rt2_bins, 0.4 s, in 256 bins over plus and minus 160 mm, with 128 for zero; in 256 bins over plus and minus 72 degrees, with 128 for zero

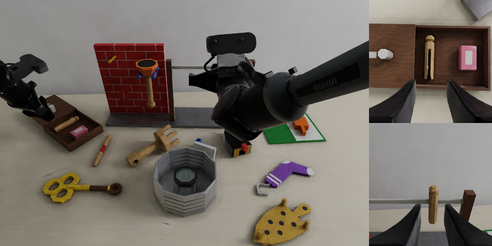R 511 -114 200, 98 -9 -17, -9 -100 1, 26. L 525 345 82, 34 -21 -91, -62 -78 -5, 35. Camera 5 -20 452, 78 1 -62, 0 -100 -2

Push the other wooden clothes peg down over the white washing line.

0 128 128 128 128 128 128 188 128 127 129 128 128 128 162
